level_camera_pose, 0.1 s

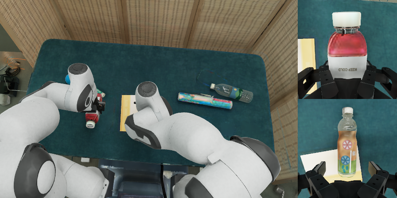R -1 1053 336, -1 100 0, -18 0 -98, 85. L -259 1048 360, -2 98 -18, -100 -2 3, 53. Camera 1188, 1 93 38, 100 -1 0
R500763334499600500482500402085 L435762340498598482400498503053

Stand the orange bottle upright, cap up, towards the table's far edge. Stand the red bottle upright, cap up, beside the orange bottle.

R502773334494600501481499402085 L435762340498598482400498503014
